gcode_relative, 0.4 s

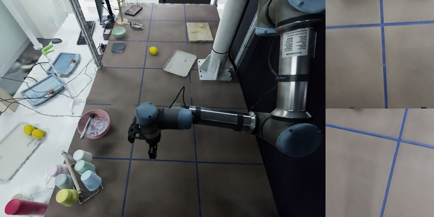R 450 -797 209, -8 3 -100, 21 -98 -4, 88. L 449 798 226, -7 2 -100, -5 -100 -2, 88. Camera 404 1102 1017, 2 -56 -83, -100 -3 0

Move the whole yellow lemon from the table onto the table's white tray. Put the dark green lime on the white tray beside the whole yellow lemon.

T1 G91 G1 X5.8 Y66.1 Z-6.4 A-0.4 B-0.5 C-5.3 S88.0
T2 G91 G1 X-15.8 Y-35.0 Z-9.5 A-0.5 B-0.4 C-7.9 S88.0
